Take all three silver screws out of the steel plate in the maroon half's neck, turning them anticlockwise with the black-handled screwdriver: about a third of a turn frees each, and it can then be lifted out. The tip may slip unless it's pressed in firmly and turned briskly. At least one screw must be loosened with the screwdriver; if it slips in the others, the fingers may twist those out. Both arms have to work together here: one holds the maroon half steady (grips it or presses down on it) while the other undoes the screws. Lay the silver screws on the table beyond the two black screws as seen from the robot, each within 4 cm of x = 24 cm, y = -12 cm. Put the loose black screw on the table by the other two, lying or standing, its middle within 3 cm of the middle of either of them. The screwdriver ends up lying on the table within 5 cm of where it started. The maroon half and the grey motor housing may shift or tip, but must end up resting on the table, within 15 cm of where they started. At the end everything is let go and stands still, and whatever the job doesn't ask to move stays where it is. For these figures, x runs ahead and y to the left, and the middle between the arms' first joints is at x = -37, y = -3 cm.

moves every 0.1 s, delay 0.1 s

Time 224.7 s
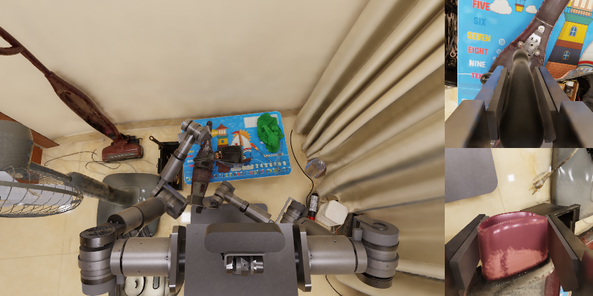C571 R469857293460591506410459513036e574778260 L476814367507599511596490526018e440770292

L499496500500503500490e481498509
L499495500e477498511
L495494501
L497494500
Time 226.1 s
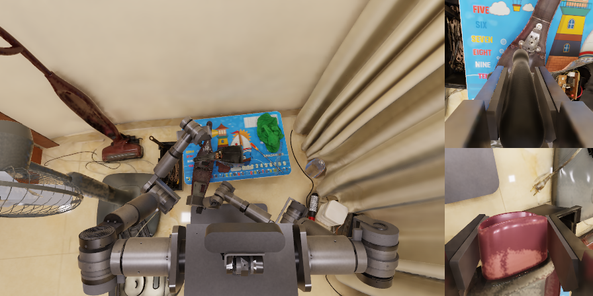C571 R469857293460592506409460512036e574778259 L476811366508599510599491511018e431767299

L498490510500539502490e469474532
L494489515500548504490
L499491518500551504490
L502494521500553504490
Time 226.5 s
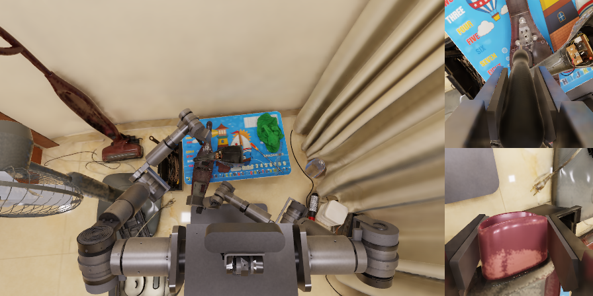C571 R469857293460592506409460512036e574778259 L477807370509600503584494447018e422756310

L504495520500552504490
L506494519500552504490
L507494517499552504490
L510494516499552504490
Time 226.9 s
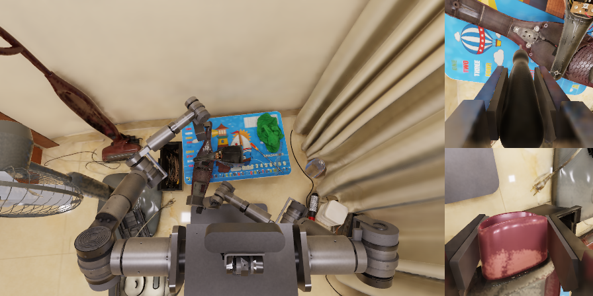C571 R469857293460592506409460512036e574778259 L479807377503600496516496401018e423741321

L509495513500545503490
L508495509500538503490e523486503
L506497505500528502490e519495500
L509499500499518500490
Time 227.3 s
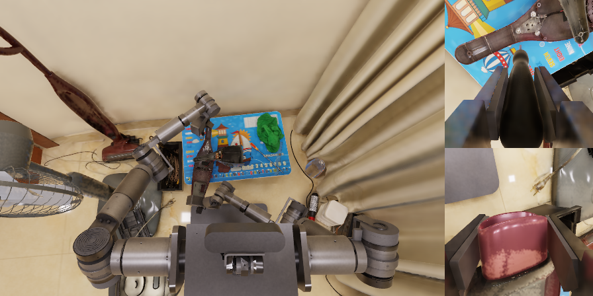C571 R469857293460592506409460512036e574778259 L482805382496600496451494413018e432731325

L507503499500509500490
L506505499
L504503498
L501501499e505502498
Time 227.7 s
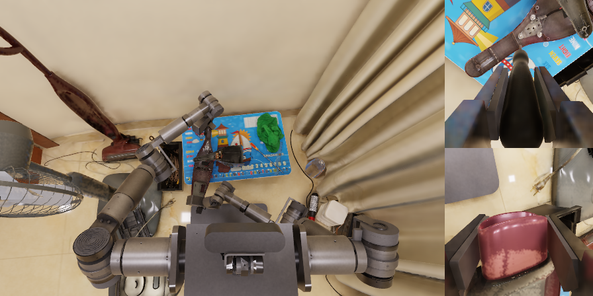C571 R469857293460592506409460512036e574778259 L485806381495600496441494419018e435731325

Le504502498
hold
hold
hold
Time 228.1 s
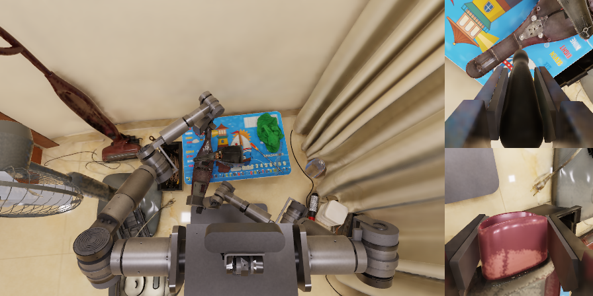C571 R469857293460592506409460512036e574778259 L485806382495600497441495419018e436732325

L502504495
L505508491
L505508493
L503505496
L502503498
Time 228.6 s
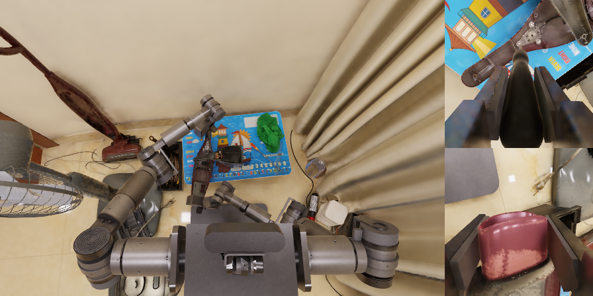C571 R469857293460592506409460512036e574778259 L487808379495600496441494419018e436734324

L501502500e506503497
Le505503497
L501502498
hold
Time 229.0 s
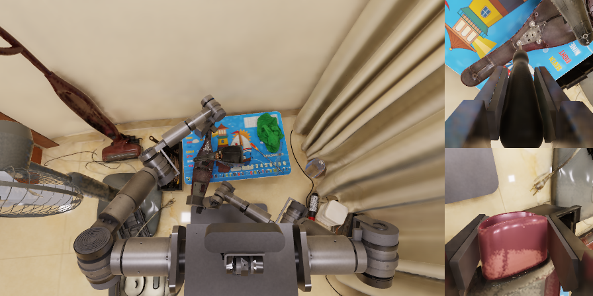C571 R469857293460591506409460513036e574778259 L487809379495600497441494419018e437735323

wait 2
L500498500
L499496500
L498496502
L496497503
L500499501
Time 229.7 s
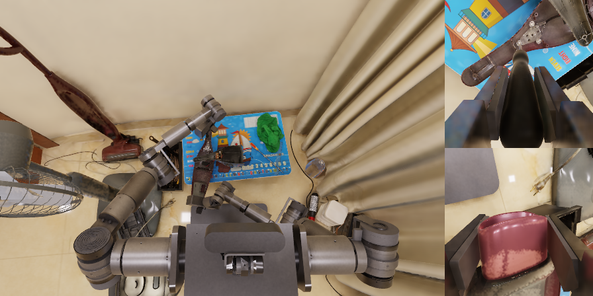C571 R469857293460592506409460512036e574778259 L487808379495600497441494419018e437735323

L503502499
L503502498
L503502498
L502502499
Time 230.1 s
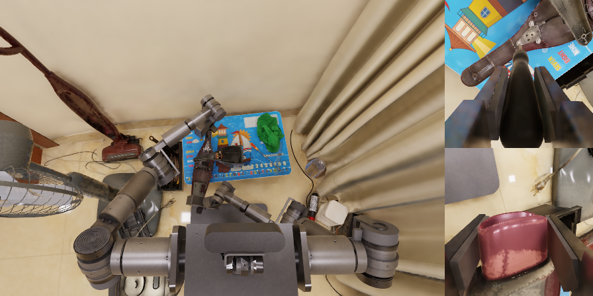C571 R469857293460592506409460512036e574778259 L487808379495600496441494419018e437735323

L501502499
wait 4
L500499500
L500497500
L498497502
L495497504
L498499501
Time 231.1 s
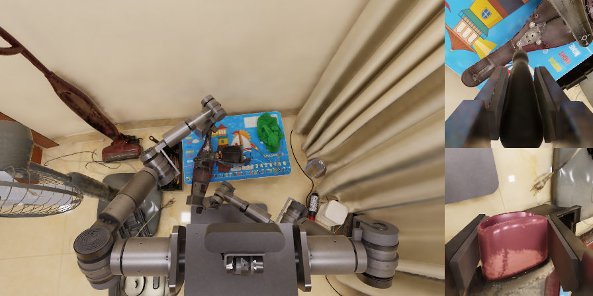C571 R469857293460592506409460512036e574778259 L487808379495600497441494419018e438735323

L503500499
L503502498
L503502498
L502502499
hold
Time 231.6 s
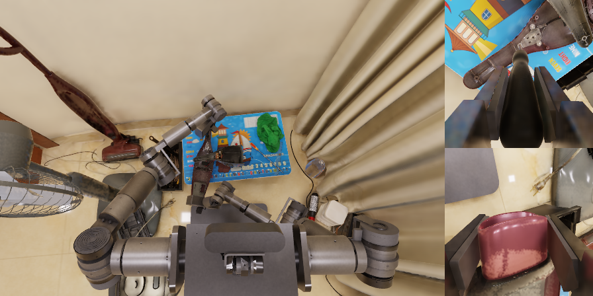C571 R469857293460591506409460512036e574778259 L488808379495600496441494419018e438735323

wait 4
L500499500
L500497500
L496497502
L492497505
L496499503
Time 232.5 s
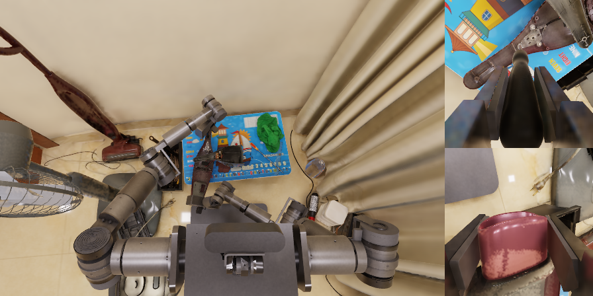C571 R469857293460591506409460512036e574778259 L488808379495600496441494419018e438735323

L501500500
L503501498
L503502498
L502502499
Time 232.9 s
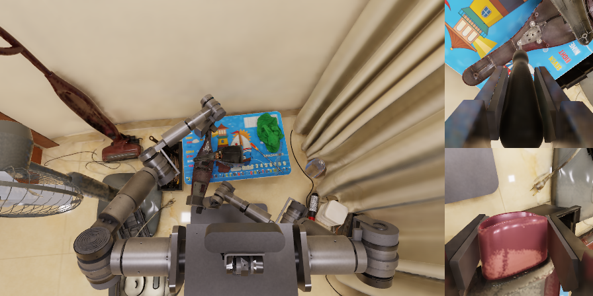C571 R469857293460591506409460512036e574778259 L487808379495600496441494419018e437734323

L501502500
hold
hold
hold
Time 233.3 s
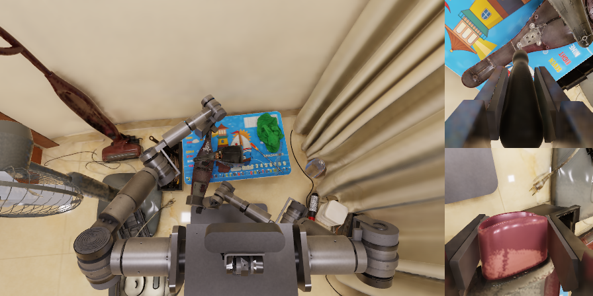C571 R469857293460591506410459513036e574778259 L488809379495600496441494419018e438735323

hold
L500499500499505500490
L500500501499510500490
L500500501501496501490
L500499501501481501490
L501500500500494500490
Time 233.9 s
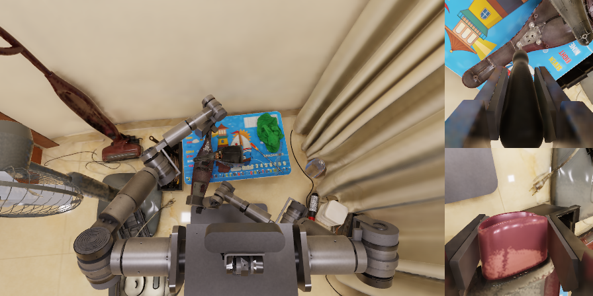C571 R469857293460591506410459513036e574778259 L487809379495600496443494418018e438734323

L500500500500508500490
L499499500500506500490
hold
hold
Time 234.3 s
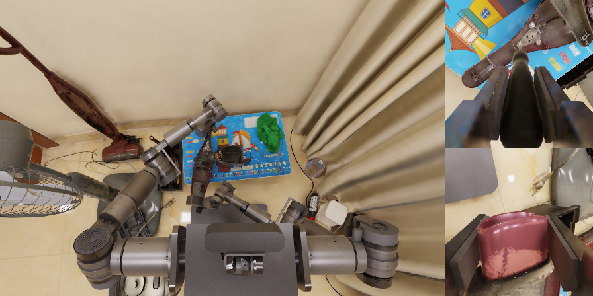C571 R469857293460591506410459512036e574778259 L488809379494600496441494419018e439734323

hold
L500500501
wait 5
L500499500
L500497499
L497496501
L493497504
L496500501
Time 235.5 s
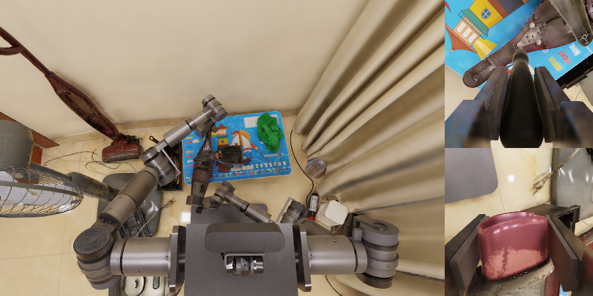C571 R469857293460591506409459512036e574778259 L487808379494600496441494420018e438734323

L502501499
L504501498
L503502498
L502502499
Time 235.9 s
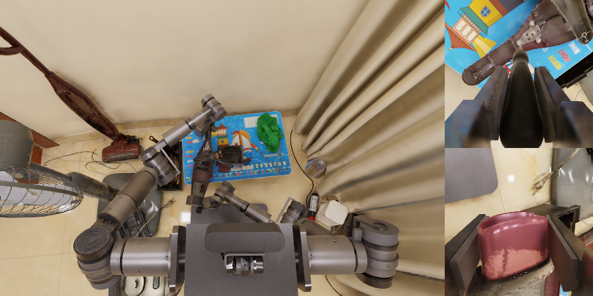C571 R469857293460591506409459512036e574778259 L487808379494600496441494420018e438734323

L501502499
hold
hold
hold
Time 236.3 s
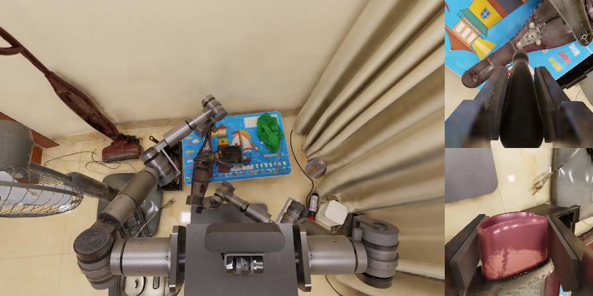C571 R469857293460591506409459512036e574778259 L487809379495600496441494420018e438734323

hold
L500498500
L500497500
L497497502
L494498504
L498500502
L502501500
L503502498
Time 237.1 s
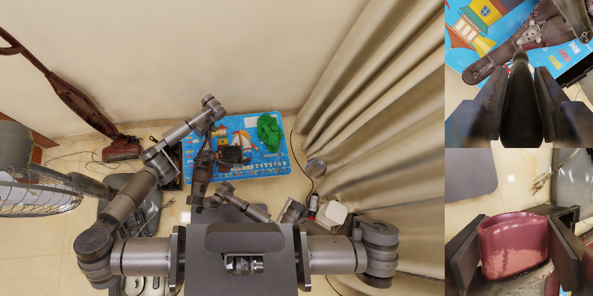C571 R469857293460591506409459512036e574778259 L487808380494600496441494420018e438734323

L503502498
L502502499
L501502500
hold
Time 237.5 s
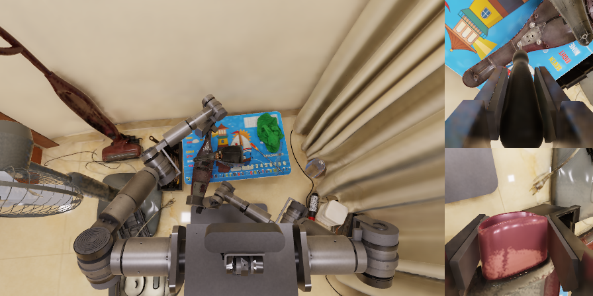C571 R469857293460591506410459512036e574778259 L488809379495600496441494420018e439734323

hold
hold
hold
hold
L500500499
L501500499
hold
hold
L501500499
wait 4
L500498500
L500497500
L496497502
L493497505
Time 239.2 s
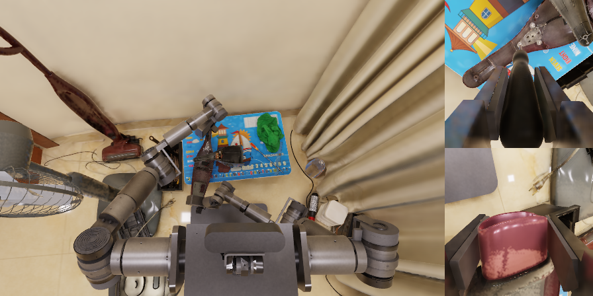C571 R469857293460591506410459512036e574778259 L488809379494600496441494420018e439734323

L497499503
L502500499
L503501497
L503502498
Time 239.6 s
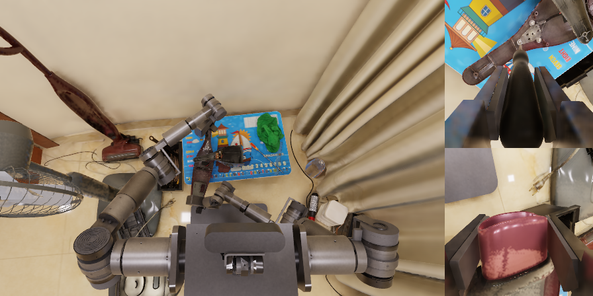C571 R469857293460591506410459512036e574778259 L487808380494600496441494420018e438734323

L502502499
L501502500
hold
hold
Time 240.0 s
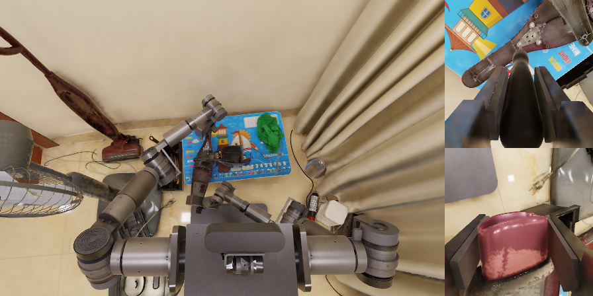C571 R469857293460591506410459512036e574778259 L487809379495600496441494420018e438734323

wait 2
L500498500
L500497500
L497497502
L495497504
L499499501
L502501499
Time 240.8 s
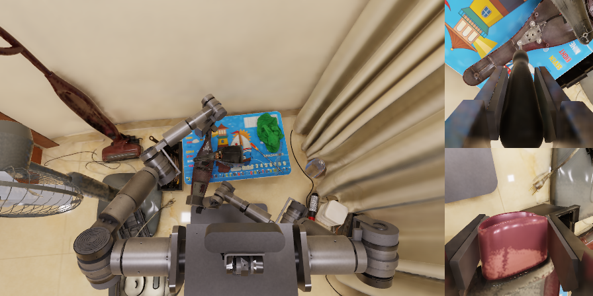C571 R469857293460591506410459512036e574778259 L487808380494600496441494420018e438734323

L503502498
L503502498
L502502499
L501502500
hold
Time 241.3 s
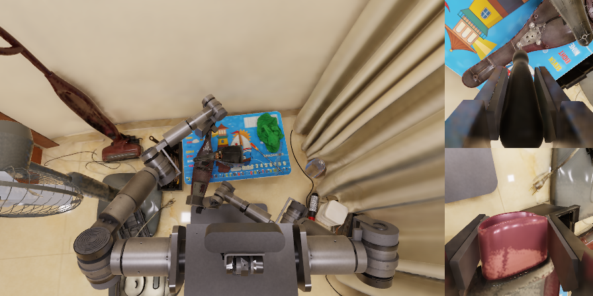C571 R469857293460591506410459512036e574778259 L488809379494600496441494420018e439734323

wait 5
L501500500
hold
hold
L501500500
hold
hold
hold
hold
L500500500500505499490
L500500500499510499490
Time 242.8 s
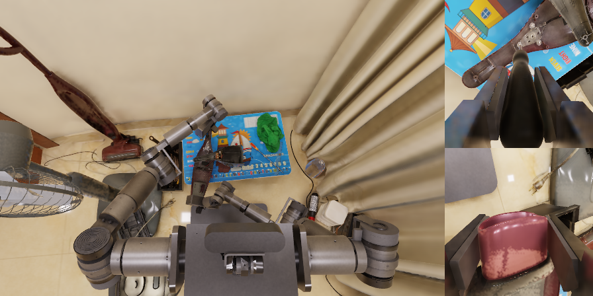C571 R469857293459591506410459513036e574778259 L488809379494600496440494421018e439734323

L500500500500496500490
L500499501501480501490
L501500500500493500490
L501500500500509500490
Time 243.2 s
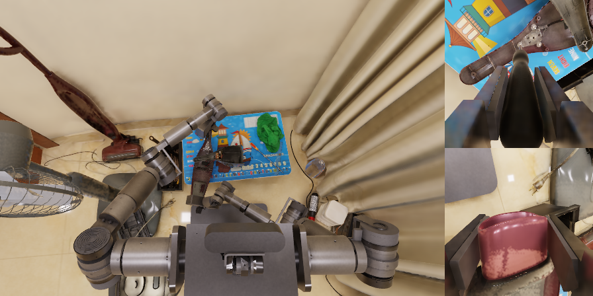C571 R469857293460591506410459513036e574778259 L488809379495600496446494416018e439734323

L499500500500506500490
hold
hold
hold
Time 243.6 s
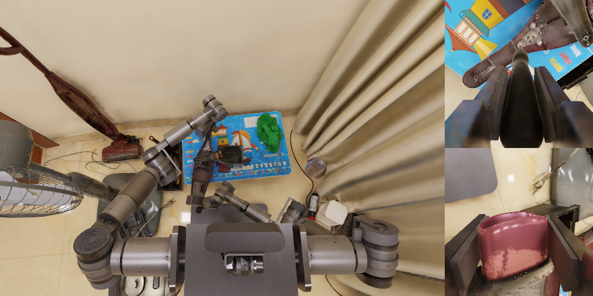C571 R469857293460591506410459513036e574778259 L488809379495600496441494419018e438735323

hold
L500501500
hold
hold
hold
hold
hold
L500501500
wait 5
L497501498502500498490
L494502495504500496490
L490505492506500494490
L489505491507500493490
L488505490506500494490
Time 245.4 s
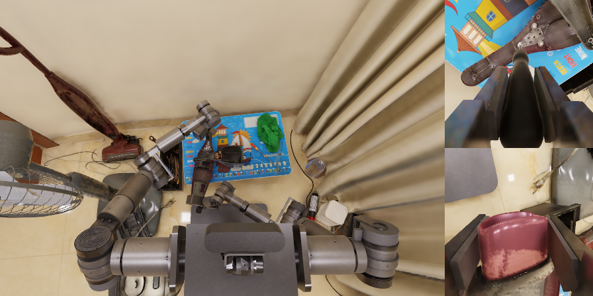C571 R469857294460591507410459513036e574778260 L486809377502600503441504420018e429743320

L488505490506500494490e474531479
L492504494503500496490e487520485
L497505495
hold
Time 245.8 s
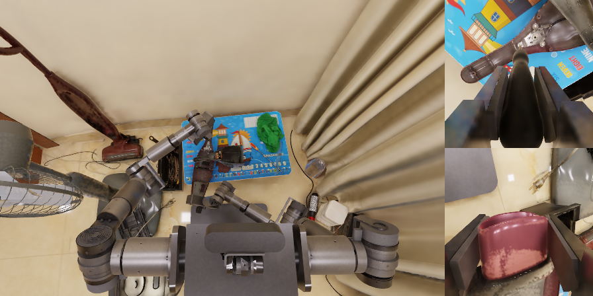C571 R469857294460591507410459513036e574778260 L484810375509599511441514420018e420752314

hold
hold
L499500500499489500490
L500499500498478498490
L501500500497465496490
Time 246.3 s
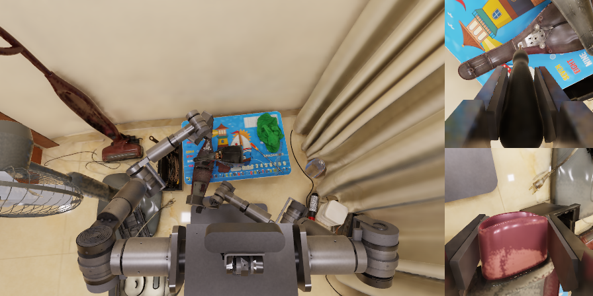C571 R469857294460591507410459513036e574778260 L484810375509599511451514414018e421753313

L501501500496455495490
L503501499495453495490
L502501499495453495490
L503501499496454494490e512506493
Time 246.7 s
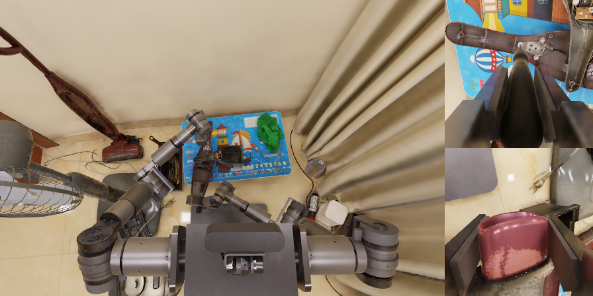C571 R469857294460591507409459512036e574778260 L483810375509599511518509402018e427757309

L502501499496453494490e509504494
L499500500495454495490
L501499499495454495490
L501500498496453495490
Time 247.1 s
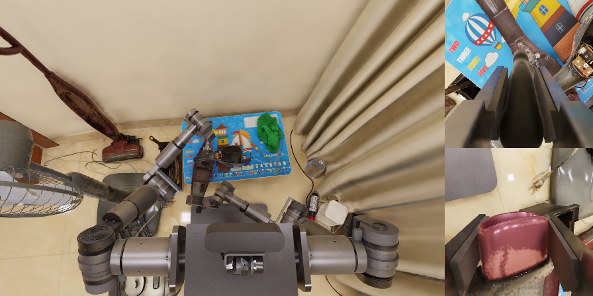C571 R469857294460591507410459512036e574778260 L482810376509599511580499441018e433760306

L502500498496453494490e507503495
L502500498495453494490e502501498
L497500500496454496490
L501500499498476497490
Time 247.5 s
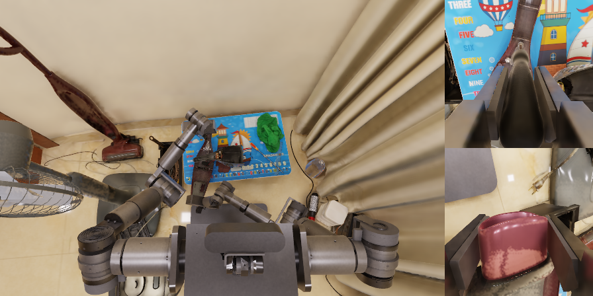C571 R469857294460591506410459512036e574778260 L482810376509599511599490512018e438761303

L504500498499497499490e499500500
Le496499503
hold
hold
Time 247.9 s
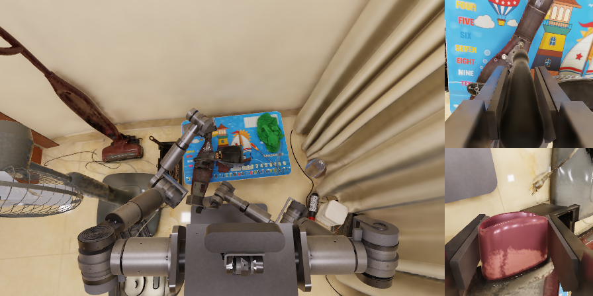C571 R469857293460591506410459513036e574778260 L482810375509599511596489524018e440762302

hold
L499499500500502500490
L499497499500504500490
L499496500e484497509
L499495500e480495511
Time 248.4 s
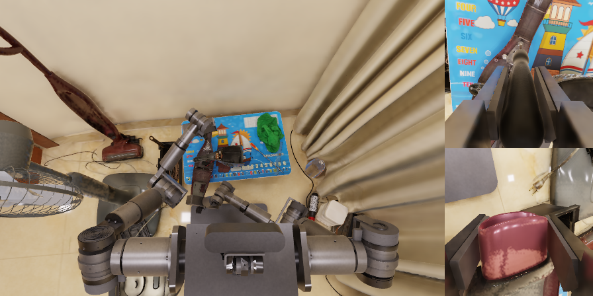C571 R469857293460591506410459513036e574778260 L483809375509599510597488522018e439761303

L495494501
L498493500
L500496500
Le492498504
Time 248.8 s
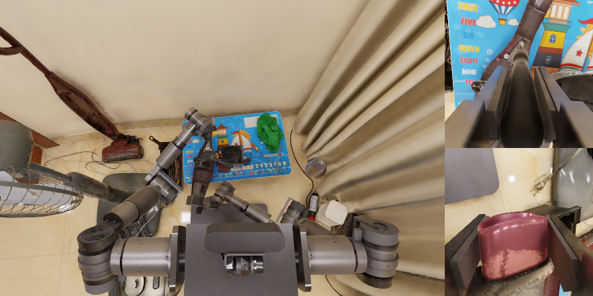C571 R469857293460592506409460512036e574779259 L482807375509599510597489521018e434760305

Le491498504
L497499501
hold
hold
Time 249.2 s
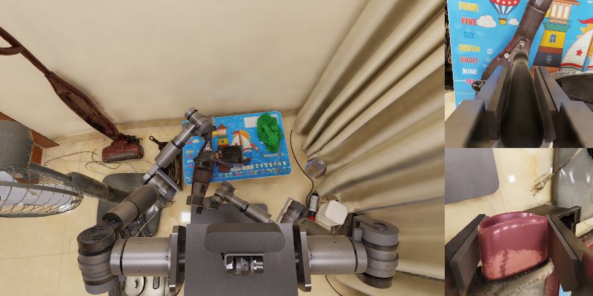C571 R469857293460592506409460512036e574779259 L482807375509599510597489521018e432759306

hold
L499499500501504500490
L498498499501507499490
L494498498500515497490
L491497498501523496490e467495509
L487500497502531495490e459494509
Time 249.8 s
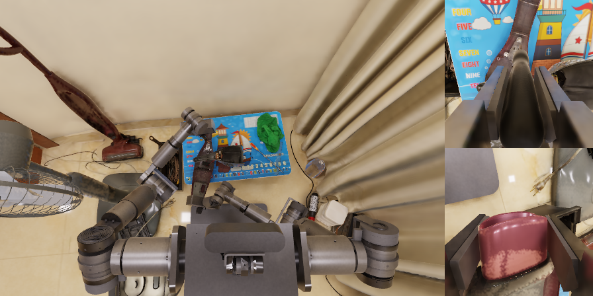C571 R469857293460592506409460512036e574779259 L482806373515599508599485502018e428759307

L482504497502537495490
L485505497501531496490
L489504499501526496490
L494504500501518497490
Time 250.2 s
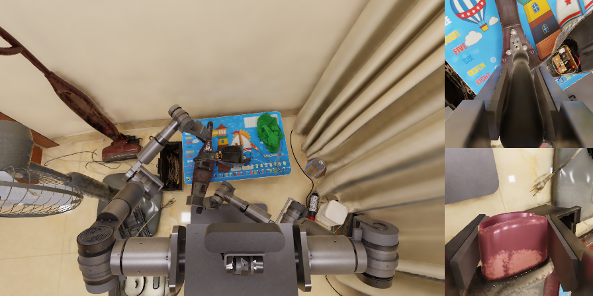C571 R469857293460592506409460512036e574779259 L477807372525597501586478453018e414757309

L495504500500510499490
L500506499500505499490
L503508499
L503509498
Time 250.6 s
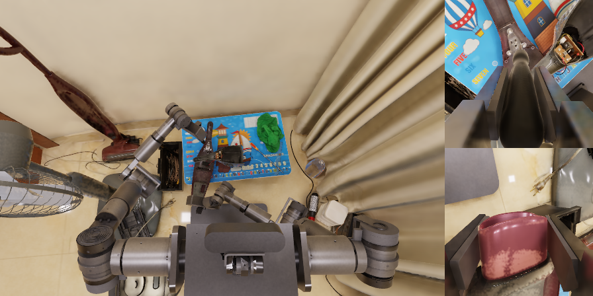C571 R469857293460592506409460512036e574779259 L477809372528596498578476441018e412756310

L503509498
L502505499
hold
hold
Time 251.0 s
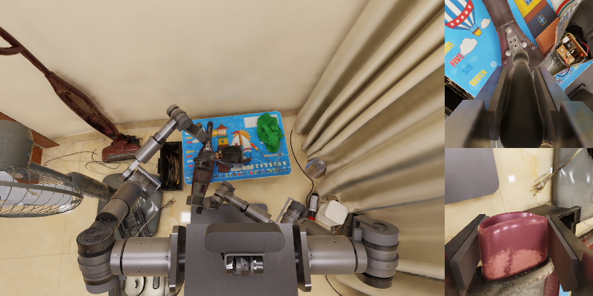C571 R469857293460592506409460512036e574779259 L477812371528596498578476442018e412757310

hold
L503504497
L505507495
L505505495
L504503497
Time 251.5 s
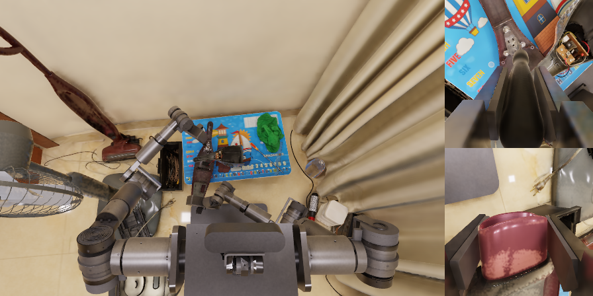C571 R469857293460592506409460512036e574779259 L478813370528596498577476441018e412758309

L502502499
L501502500
hold
hold
